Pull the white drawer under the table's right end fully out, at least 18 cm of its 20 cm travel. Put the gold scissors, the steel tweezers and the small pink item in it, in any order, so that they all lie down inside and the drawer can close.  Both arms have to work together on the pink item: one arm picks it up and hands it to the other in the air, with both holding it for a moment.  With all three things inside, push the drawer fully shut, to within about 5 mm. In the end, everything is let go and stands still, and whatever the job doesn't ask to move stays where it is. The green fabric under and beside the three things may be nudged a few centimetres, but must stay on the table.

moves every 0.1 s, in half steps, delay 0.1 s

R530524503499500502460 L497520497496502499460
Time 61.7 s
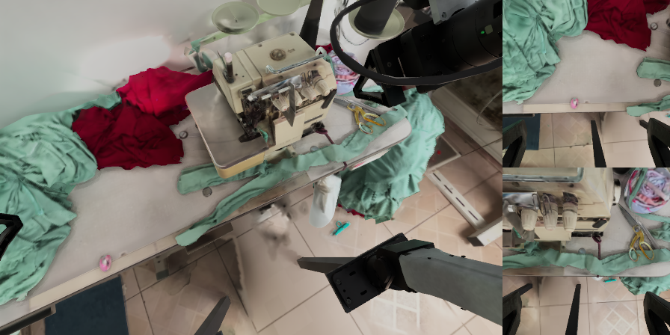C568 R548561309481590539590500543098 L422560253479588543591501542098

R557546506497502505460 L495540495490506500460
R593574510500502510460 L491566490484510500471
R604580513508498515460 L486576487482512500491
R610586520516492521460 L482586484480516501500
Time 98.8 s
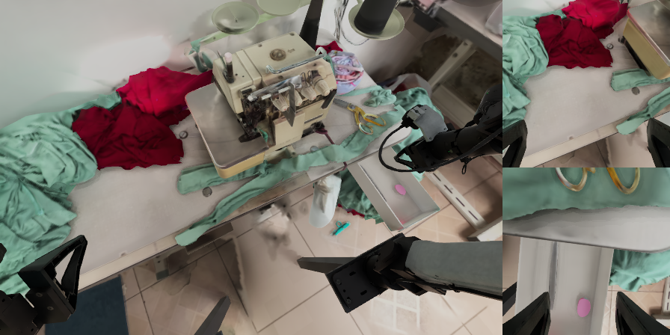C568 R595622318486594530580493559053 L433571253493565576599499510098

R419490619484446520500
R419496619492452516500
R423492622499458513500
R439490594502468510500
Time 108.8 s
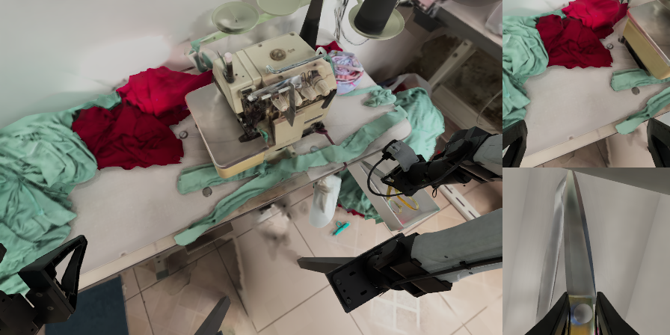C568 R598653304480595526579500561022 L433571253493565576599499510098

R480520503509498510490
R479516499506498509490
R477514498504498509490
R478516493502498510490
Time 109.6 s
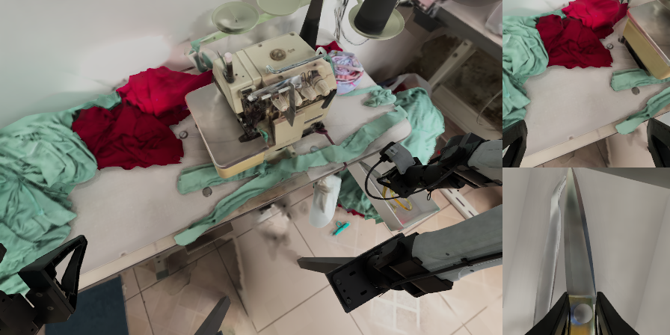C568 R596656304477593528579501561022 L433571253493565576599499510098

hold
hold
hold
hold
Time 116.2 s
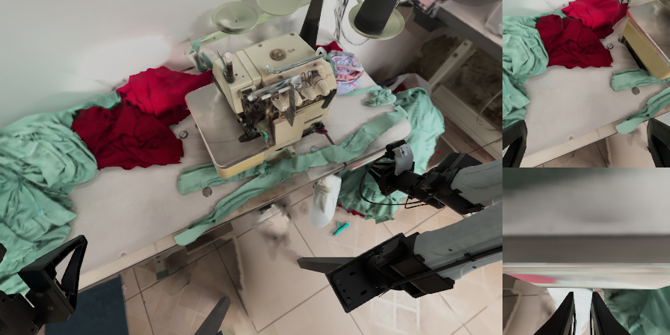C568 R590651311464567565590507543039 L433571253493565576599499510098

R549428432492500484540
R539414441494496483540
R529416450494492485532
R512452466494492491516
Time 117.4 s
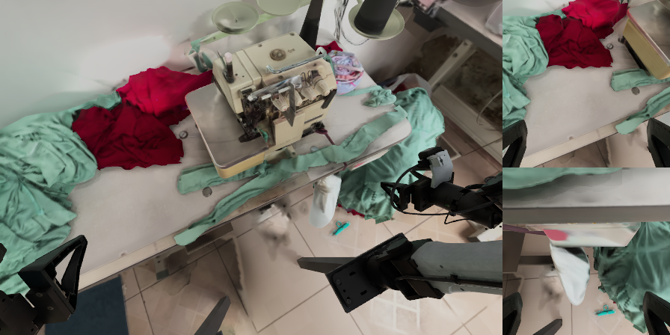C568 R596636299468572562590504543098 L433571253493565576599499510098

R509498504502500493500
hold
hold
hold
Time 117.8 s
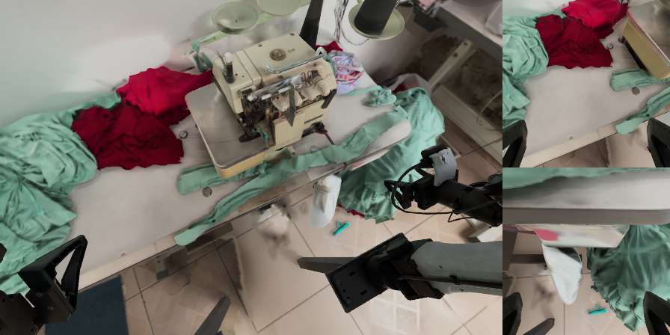C568 R598636300470572563590500543098 L433571253493565576599499510098

R496502499
R496502499
R495502497
R495502497
R495502497
R495502497
R496502499
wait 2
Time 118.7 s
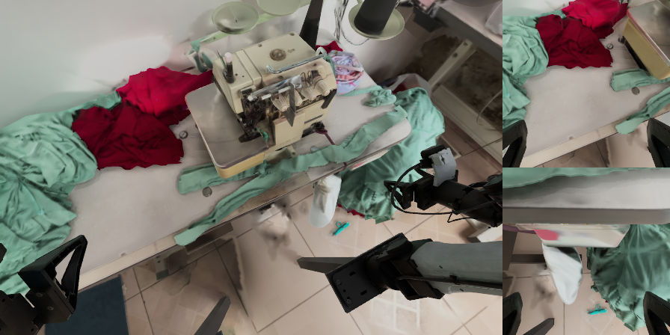C568 R598636299470572563590500543098 L433571253493565576599499510098

hold
hold
hold
hold
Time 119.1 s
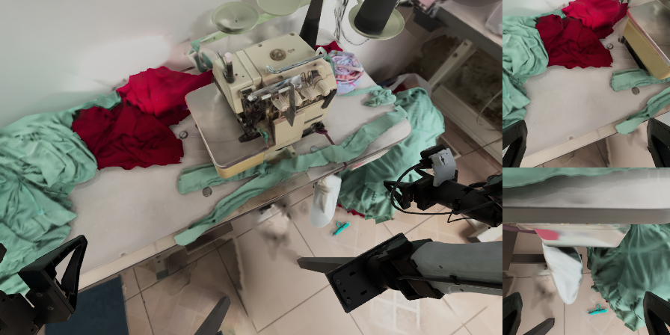C568 R598636299470572562590501543098 L433571253493565576599499510098

hold
hold
hold
hold
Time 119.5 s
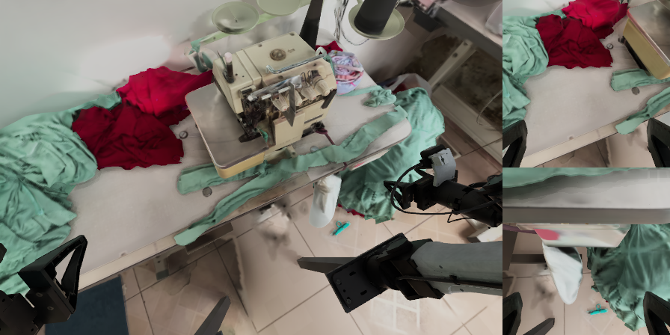C568 R598636299470572562590501543098 L433571253493565576599499510098

hold
hold
hold
hold
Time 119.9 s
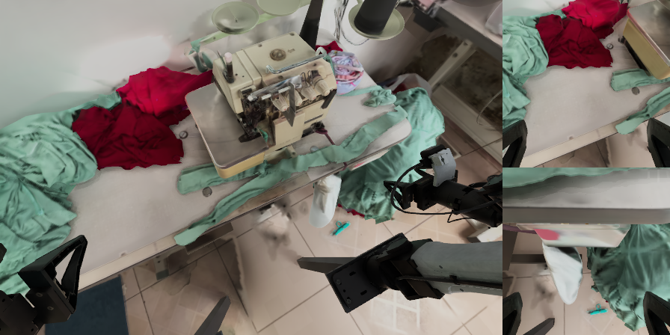C568 R598636299470572562590501543098 L433571253493565576599499510098

done
